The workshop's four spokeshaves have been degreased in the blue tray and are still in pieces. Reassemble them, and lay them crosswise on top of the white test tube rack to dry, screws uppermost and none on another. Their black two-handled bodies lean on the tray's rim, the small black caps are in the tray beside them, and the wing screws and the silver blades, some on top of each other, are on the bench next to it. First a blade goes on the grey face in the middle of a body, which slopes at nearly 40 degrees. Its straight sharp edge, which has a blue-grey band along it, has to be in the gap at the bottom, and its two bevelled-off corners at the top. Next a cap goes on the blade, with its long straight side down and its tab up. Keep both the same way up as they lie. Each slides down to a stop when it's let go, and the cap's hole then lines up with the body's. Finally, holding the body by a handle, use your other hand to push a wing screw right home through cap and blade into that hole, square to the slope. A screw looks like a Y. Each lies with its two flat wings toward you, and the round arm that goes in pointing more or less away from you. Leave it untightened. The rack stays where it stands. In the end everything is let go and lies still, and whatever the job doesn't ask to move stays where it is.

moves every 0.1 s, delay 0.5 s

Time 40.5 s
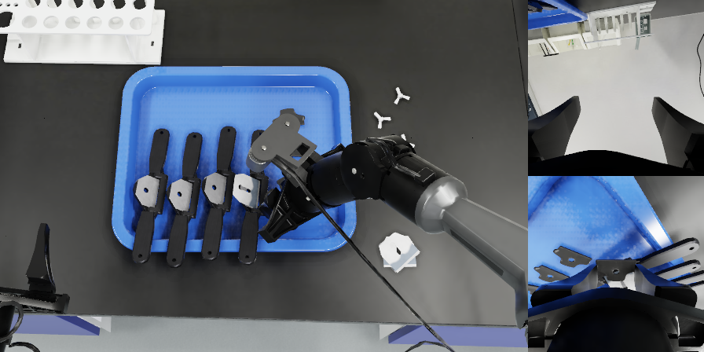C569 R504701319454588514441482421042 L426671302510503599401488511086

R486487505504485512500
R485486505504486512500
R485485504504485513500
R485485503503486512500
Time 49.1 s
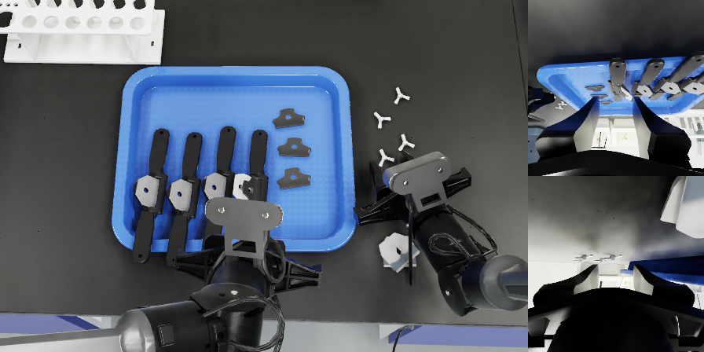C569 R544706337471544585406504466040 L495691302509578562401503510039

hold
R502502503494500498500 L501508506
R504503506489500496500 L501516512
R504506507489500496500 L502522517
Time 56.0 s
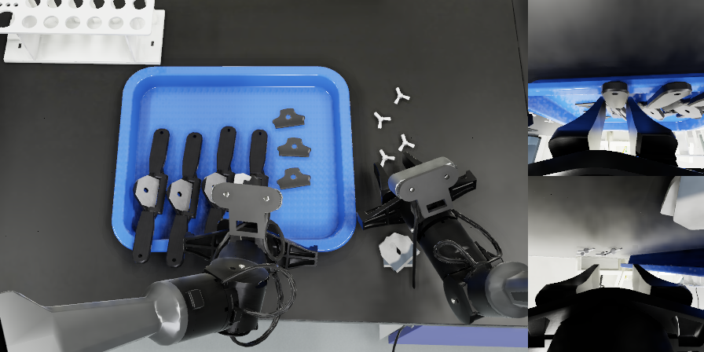C569 R545704335470541586406505466037 L496705310509578562401503510023

R499507512486494494500
R499513508486494494500
R500514503490496495500
R501512501494498497500
R501512500496500498500
R501511500497500499500
R501512500
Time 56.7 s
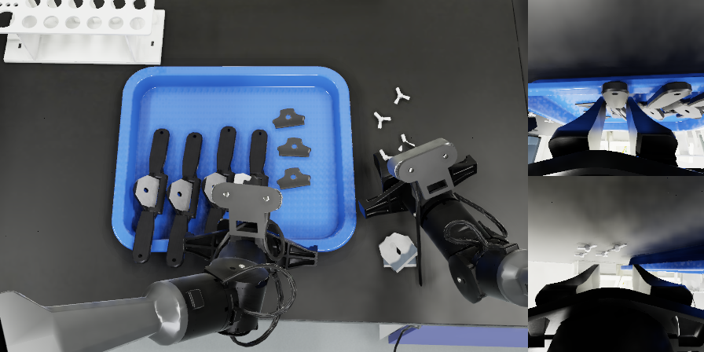C569 R545704339469549581408505461037 L496705310509578562401503510023

R501511501
R501511501
R502511500
R502510499
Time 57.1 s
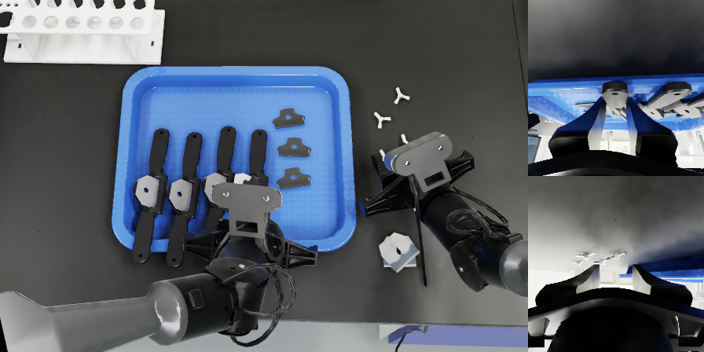C569 R545706339468554578409505459037 L496705310509578562401503510023

R502508499
R502507498
R502507498
R502507498
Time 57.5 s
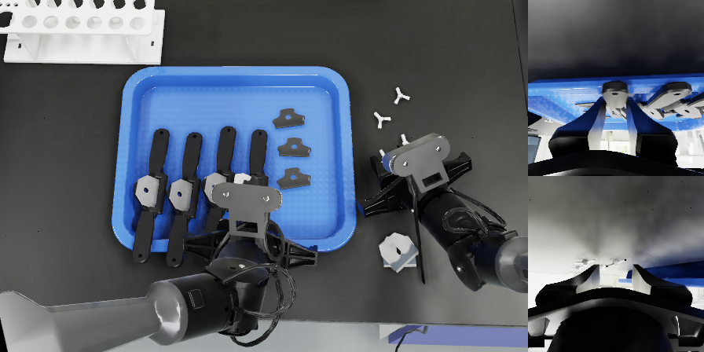C569 R545708339468554577409505459037 L496705310509578562401503510023

R502507498
R502506498
R502504498
R502504499
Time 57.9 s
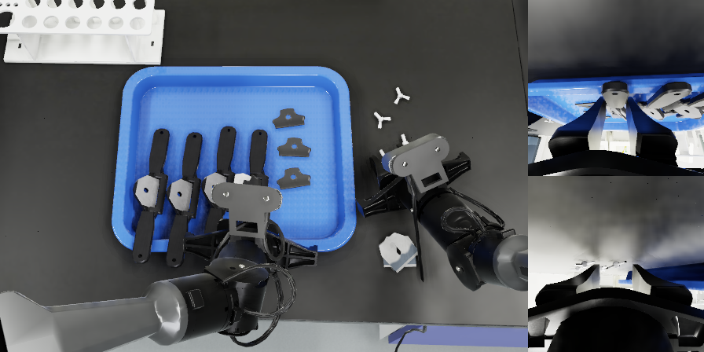C569 R544709340467554578409505459037 L496705310509578562401503510023

R501504498
R501504498
R501503498
R501503498
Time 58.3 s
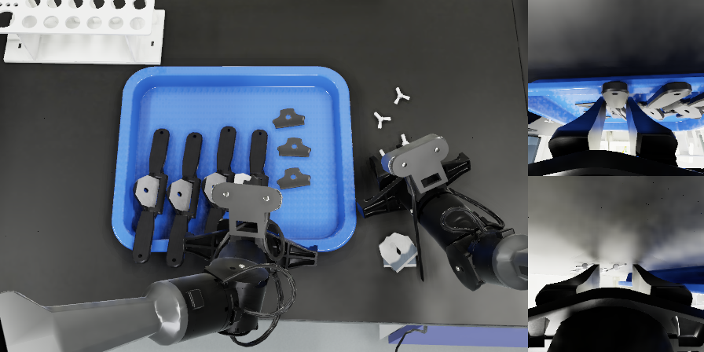C569 R545709340468554577409505459037 L496705310509578562401503510023

R501503498
R501503498
R501503498
R501503498
R501503498
R501503499
R501502499
R500502499
R500502499
R500502499
R500502499
R500502499
R500502499499500500474
R500502499499500500474
R500502499499500500486
R501504498498500499495
R501504497
R500504497
R500504497
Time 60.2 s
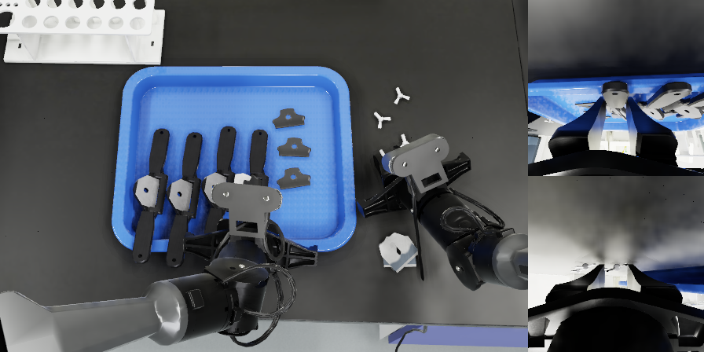C569 R545709340468554578409505459025 L496705310509578562401503510023

R500504497498500499506
R501505497
R500504497
R500504497
R500504497
R500504497498500499514
R501505497498500499505
R500502497498500499509
R500497498498500500506
R499490495502500501507
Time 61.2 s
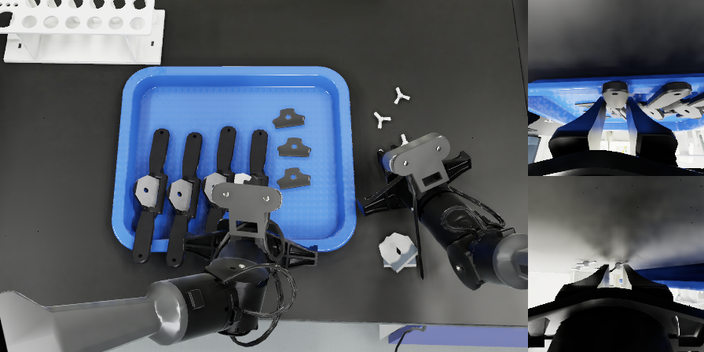C569 R545709340467553578409505459015 L496705310509578562401503510023

R498484493505499503500
R497483492509499504500
R496481495512499505500
R496480497514499506500
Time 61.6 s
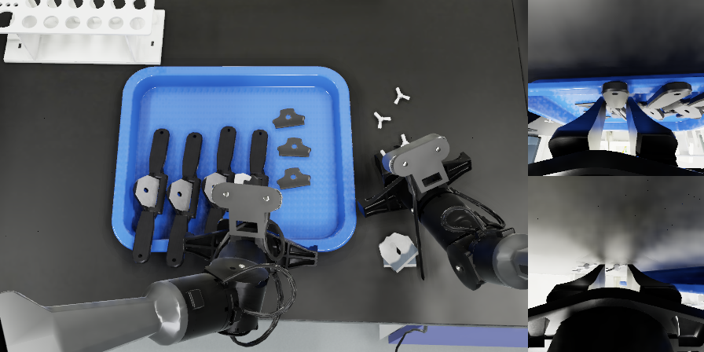C569 R545709340468554578409505459026 L496705310509578562401503510023

R495478500516499507500
R494478504514499507500
R494478507512500506500
R494479509509500505500
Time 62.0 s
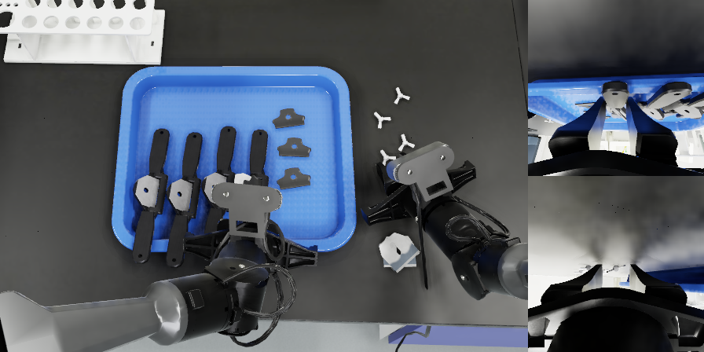C569 R546709336468554578409505459031 L496705310509578562401503510023

R495480510509500504500
R495480509508500504500
R495480509508500504500
R495482509507500504500
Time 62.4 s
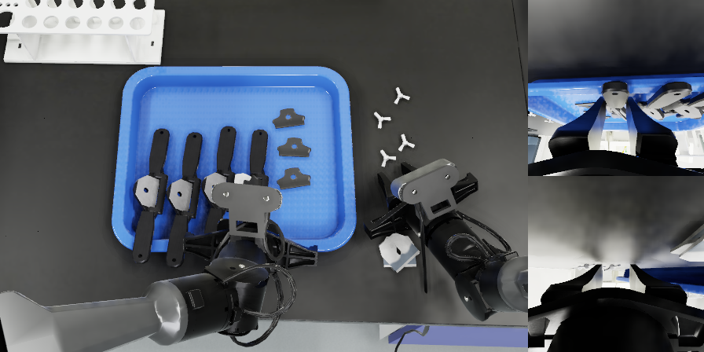C569 R546709333466548581409505459031 L496705310509578562401503510023

R496485508506500503500
R497488506505500502500
R498492504503500502500
R499496502
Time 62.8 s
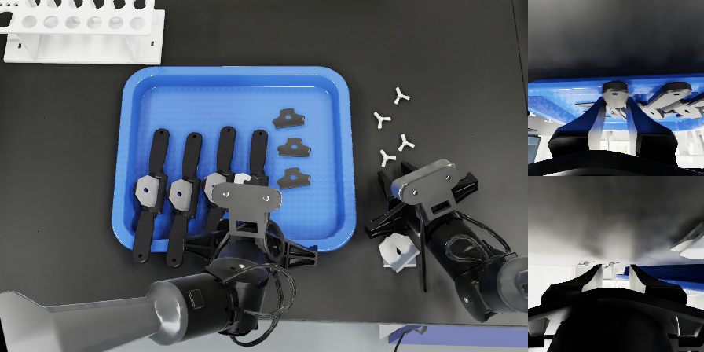C569 R546708333466547581409505459031 L496705310509578562401503510023

R500498501
hold
hold
hold
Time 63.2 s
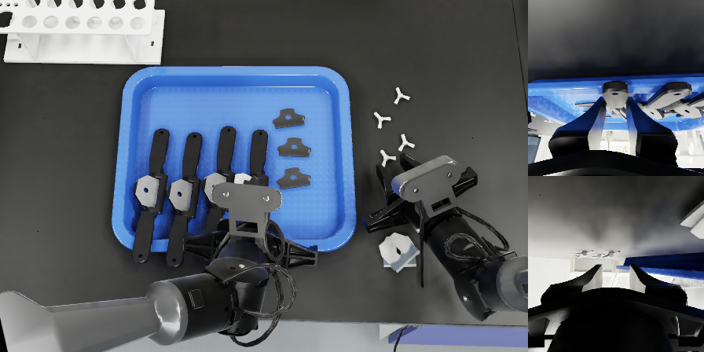C569 R545705335465542584409505459031 L496705310509578562401503510023

hold
R502502505496498498508
R503504510492497496508
R502506507492497496500
R502512503492498496500
R502514501494499496500
R502512500495499497500
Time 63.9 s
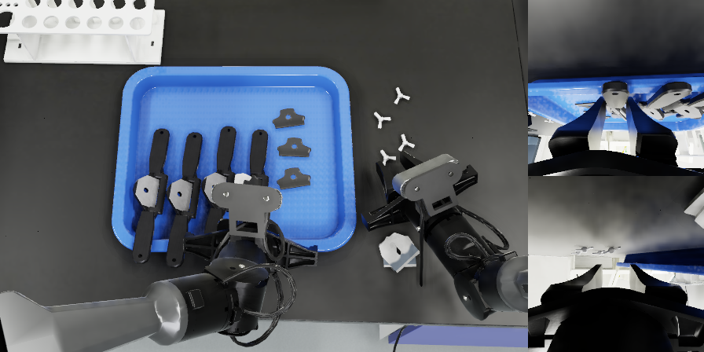C569 R545704336464541584409504459033 L496705310509578562401503510023

R502514499496499498500
R502517498496500498500
R502517498496500498500
R501514498
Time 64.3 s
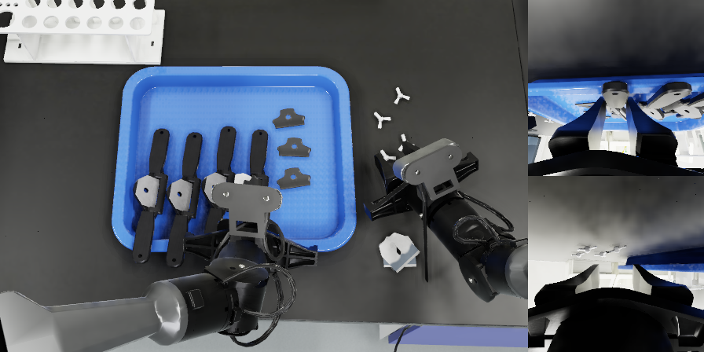C569 R545704339463546581410504457038 L496705310509578562401503510023

R502512498
R502511499
R502510498
R502509498
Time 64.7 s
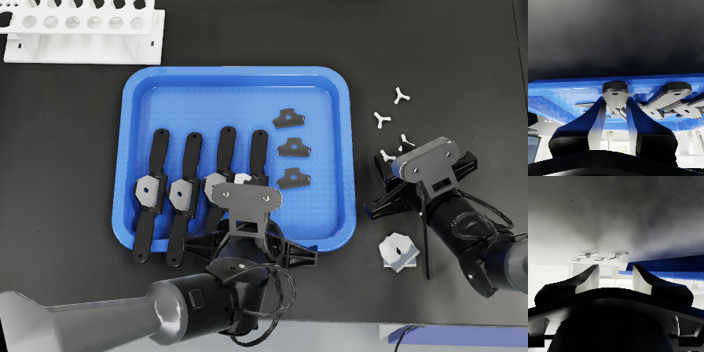C569 R546707339463548579410504456038 L496705310509578562401503510023

R503507498
R503507497
R502507497
R503507498
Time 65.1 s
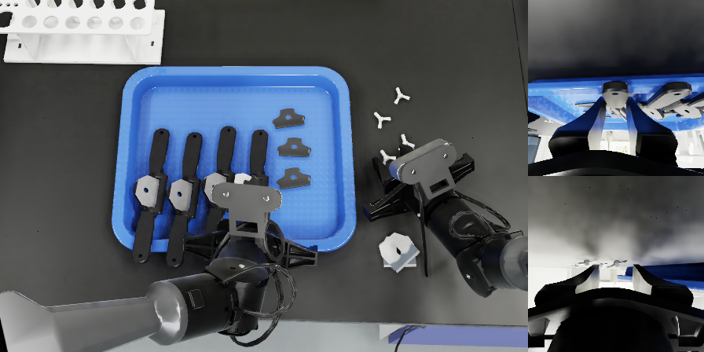C569 R545708339463549579411504455038 L496705310509578562401503510023

R502506498
R501505498
R501504498
R501504497
R501504497
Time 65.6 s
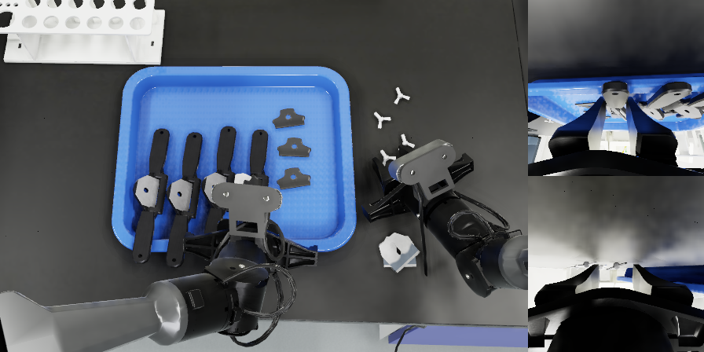C569 R545709339463549579411505455038 L496705310509578562401503510023

R501504497
R501504497
R501503498
R501503498
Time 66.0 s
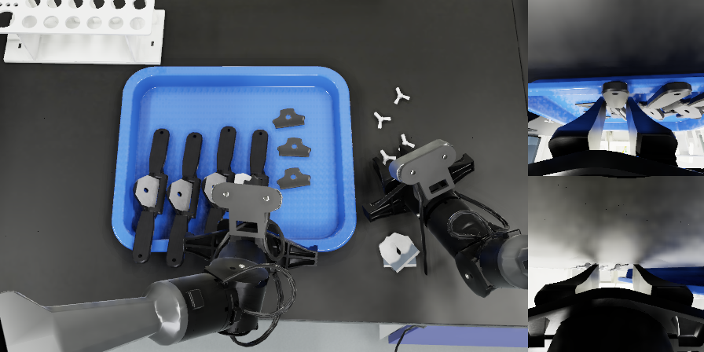C569 R546709339463549579410505456038 L496705310509578562401503510023

R501503498
R501503498
R501503498
R501503498
R501503498
R501502498
R500502499
R501503499
R501502499
R500502499
R500502499499500500473
R500502499499500500473
R500502499500500500485
R500502499500500500490
R500501499500500500490
R500501500499500500490
R500502500
R500502499
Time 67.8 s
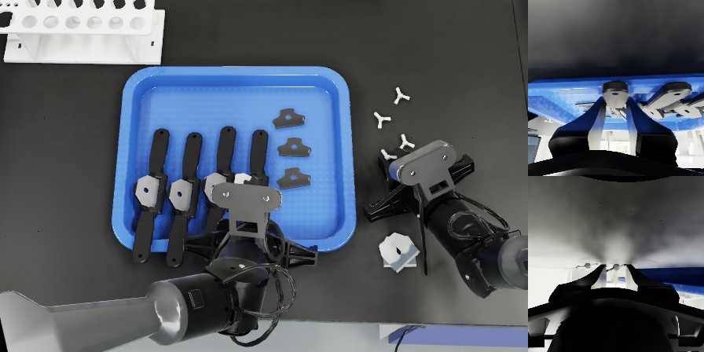C569 R546709339463549579411505456022 L496705310509578562401503510023

R499491500 L499490500
R497481500499500501490 L500481499
R488470503495504506490 L500470505501504499490
R478459508494506512490 L500460512502509498490
R471453514495509517490 L501461522504516496490
R469449518496512520490 L502467527504521496490
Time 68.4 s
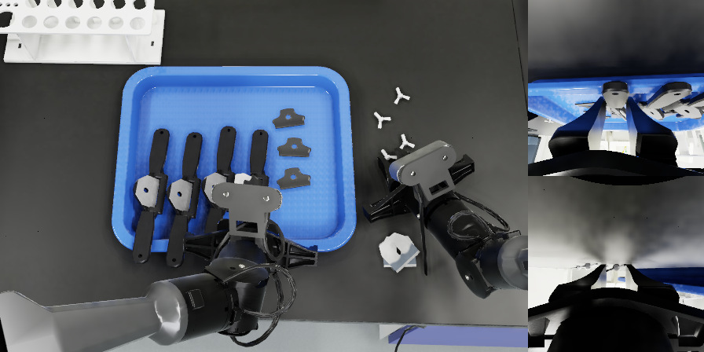C569 R546709339463549579410505456022 L496705310509578562401503510023

R470450518496513521490 L505474529504523495490
R470451517495513522504 L507478528504525494490
R471451516494512522500 L507479526505524493490
R471451516494512521500 L508477525506523493490
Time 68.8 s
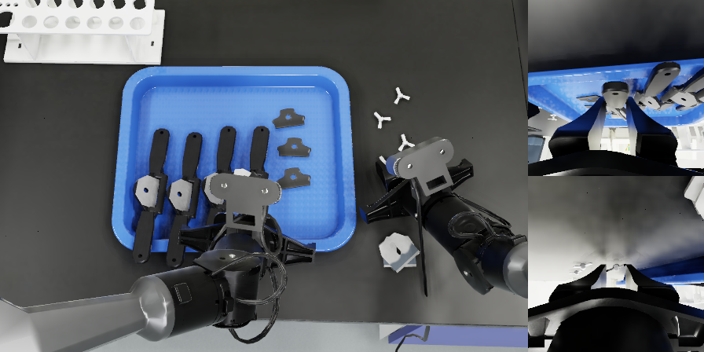C569 R545708336466558574409500458022 L495700310510579560401502513023

R472452515494511521500 L510475523506521492490
R472452514494511521500 L512474522507519491490
R473452513494511521500 L514471524508517489490
R474452513494511521500 L516467527509515488490
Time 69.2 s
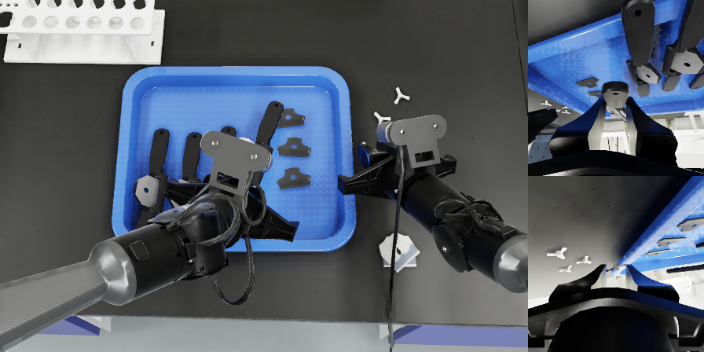C569 R536700339467563570405478476022 L492694320524579556407503536023

R474453513493510520500 L516465530510515488490
R474455512492510520500 L514466531510514489490
R475458511491510519500 L512468533509515490490
R475459510490510519500 L509469534509515490490
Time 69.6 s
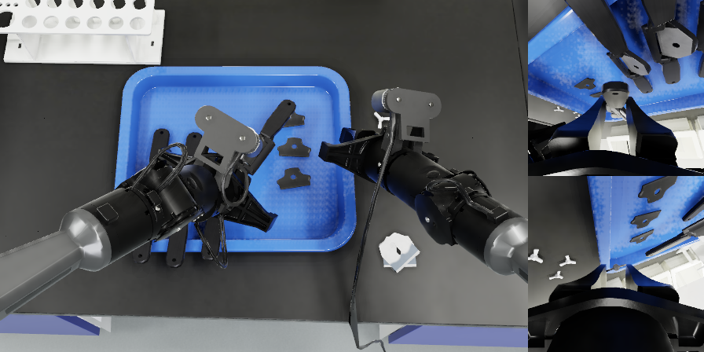C569 R530694341467568565409459496022 L490695325534581547417503556023

R476459510490510519500 L508468537509517490490
R476458510490509519500 L508467538509518489490
R477458510489509519500 L507467537508517490490
R479459510488509518500 L507468534507515490490
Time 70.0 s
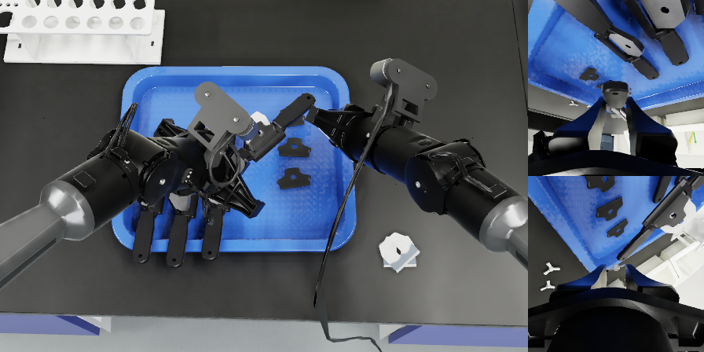C569 R523687343463572559418445515022 L491691330547579539430507571023

R481462510487509517500 L508471524506508491490
R482465510487509516500 L508473516506502491490
R487469508493506513500 L509475511505498491490
R489473507493506512500 L510475510505496491490
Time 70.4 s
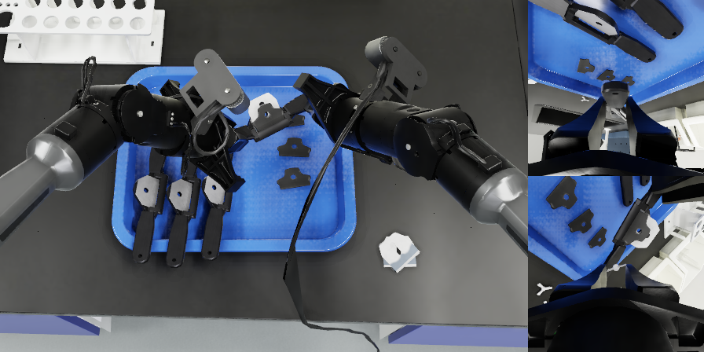C569 R516682344457576549430438535022 L491689338558577527449508586023

R489474507493506511500 L510475511504495491490
R490474507493505510500 L510475511504495491490
R491475507494505510500 L508478510504495492490
R492476506494504509500 L505483507503496494490
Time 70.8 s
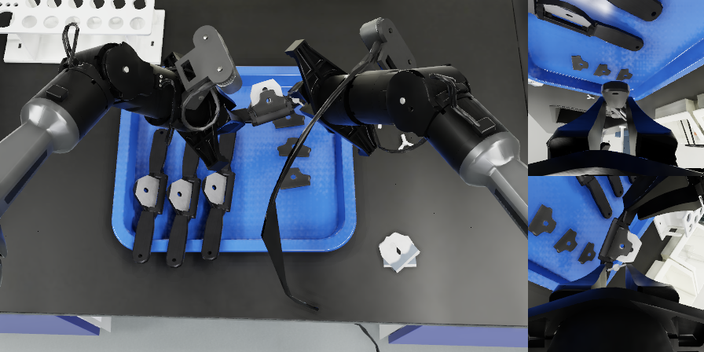C569 R511678346452579539443438554022 L491687343562576520461508592023

R492477506494504509500 L503488505503498496490
R493476505496503508500 L501492502
R494475503499502507500 L502494500
R495476501502501506500 L502495499
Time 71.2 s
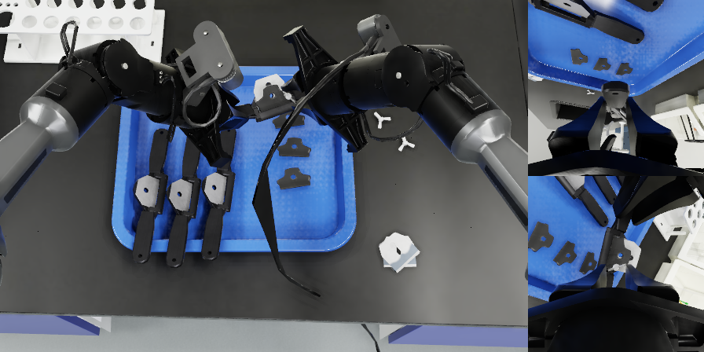C569 R509679348449580531450443565022 L492685344564574521460508591023

R495476500503501505500 L502496499
R495477500503501504500 L502497499
R495477500503501504500 L502497499
R495477500504500504500 L502497499
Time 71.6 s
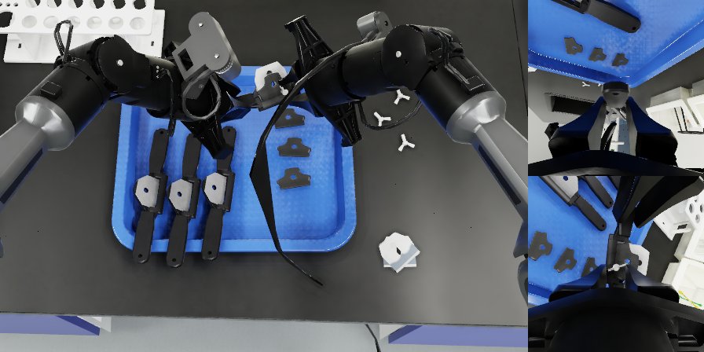C569 R508680350447581525455448573022 L492683346566571525458508590023

R496479500504500504500 L502499498
R497482499503500503500 L502500498
R497486500503500502500 L501502498
R498490500 L500504499
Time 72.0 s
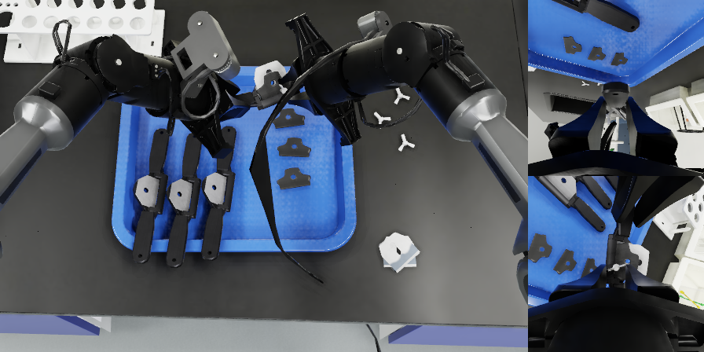C569 R508680350447581525457448574022 L492682346566571525458507590023

R499494499 L498505500
R499497500 L498505500
R500498500 L498505500
L498505501
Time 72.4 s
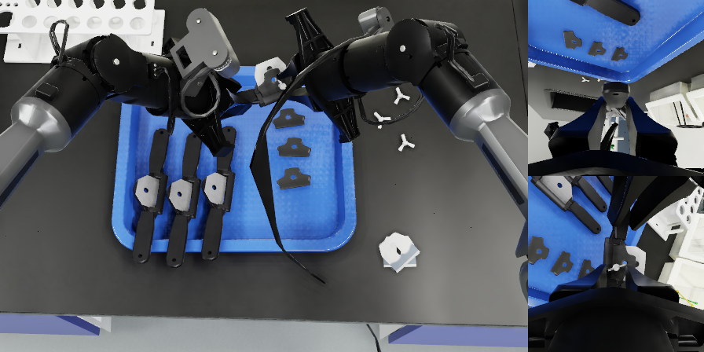C569 R507676350445579526458446573022 L493680346567569526458507590023

L498504501
L498504500
L499504500
L499503500
